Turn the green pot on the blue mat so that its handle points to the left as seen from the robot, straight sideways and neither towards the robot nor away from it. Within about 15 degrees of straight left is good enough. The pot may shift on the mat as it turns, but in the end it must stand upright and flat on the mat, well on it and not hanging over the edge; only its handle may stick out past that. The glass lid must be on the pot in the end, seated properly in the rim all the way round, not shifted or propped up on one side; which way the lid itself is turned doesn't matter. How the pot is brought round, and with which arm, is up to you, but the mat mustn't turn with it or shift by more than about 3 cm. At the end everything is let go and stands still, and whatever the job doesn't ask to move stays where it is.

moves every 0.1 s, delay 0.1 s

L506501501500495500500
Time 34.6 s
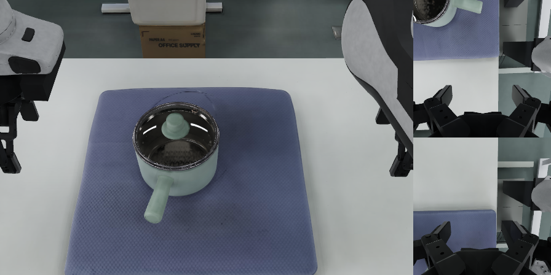C550 R560633357500600499498499400085e557573238 L433633358498600500497500400085e431573238

L513502502500490500500
L529505504500479500500
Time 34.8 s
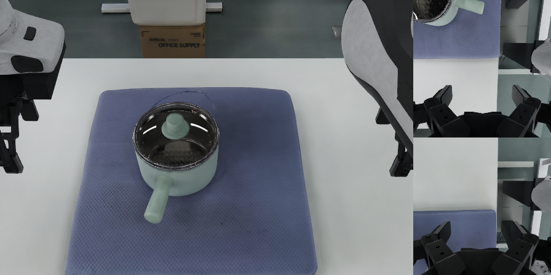C550 R560633357500600499498499400085e557573238 L435633358499600500502500400085e432573238

L539508506500469500500
L545512507501466500500
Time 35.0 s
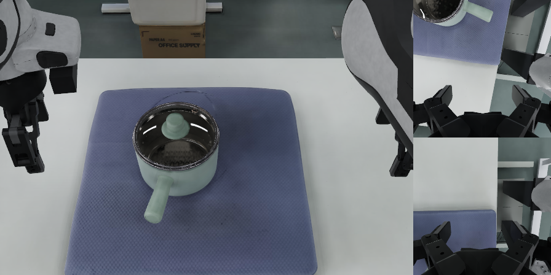C550 R560633357500600499498499400085e557573238 L441634359499600500521500402085e434573239

L545514507501465500500
L543519506500464500500
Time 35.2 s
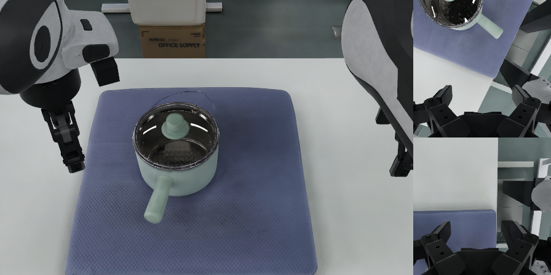C550 R560633357500600499498499400085e557573238 L451636360499600500546501411085e438572241

L543523506500464499500
L542529507501465499500
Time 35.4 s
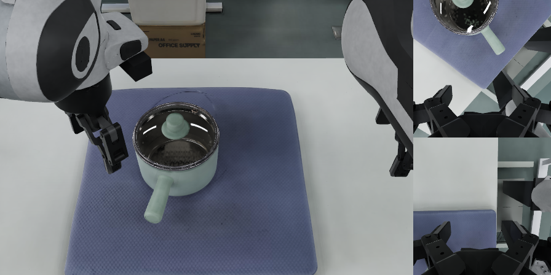C550 R560633357500600499498499400085e557573238 L460640361499600500568500427085e441572243

L540534506501466500500
L533536505500472500500
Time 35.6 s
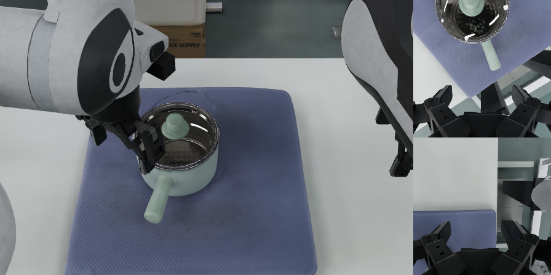C550 R560633357500600499498499400085e557573238 L468647362500600500585500448085e444571245

L527534505500478499500
L515523504500485499500
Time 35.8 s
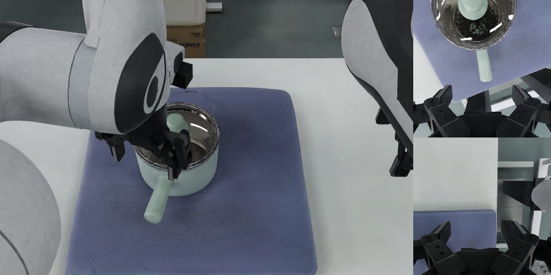C550 R560633357500600499498499400085e557573238 L475654363500600500594500465085e447571248

L509516502500492500500
L504506501500496500500
